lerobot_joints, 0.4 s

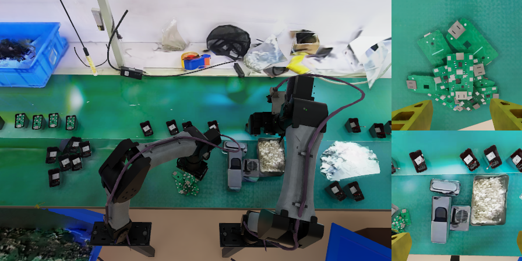R joints -12 76 97 -84 -7 -11, 270 -269 312, 46 2 -89, 2 -100 -2, 94. L joints -50 108 78 -64 -1 -20, 214 -20 67, -3 6 -100, -50 -86 -4, 52. Camera -139 -31 918, 54 0 -84, 1 -100 1
{"right_j1.pos": -12.2, "right_j2.pos": 76.4, "right_j3.pos": 96.8, "right_j4.pos": -83.8, "right_j5.pos": -6.8, "right_j6.pos": -11.4, "right_grip.pos": 100, "left_j1.pos": -49.8, "left_j2.pos": 108.3, "left_j3.pos": 78.3, "left_j4.pos": -63.6, "left_j5.pos": -0.7, "left_j6.pos": -19.6, "left_grip.pos": 55}

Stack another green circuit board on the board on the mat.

{"right_j1.pos": -12.2, "right_j2.pos": 76.4, "right_j3.pos": 96.8, "right_j4.pos": -83.8, "right_j5.pos": -6.8, "right_j6.pos": -11.4, "right_grip.pos": 100, "left_j1.pos": -49.2, "left_j2.pos": 110.1, "left_j3.pos": 76.6, "left_j4.pos": -60.5, "left_j5.pos": 0.2, "left_j6.pos": -19.4, "left_grip.pos": 48}
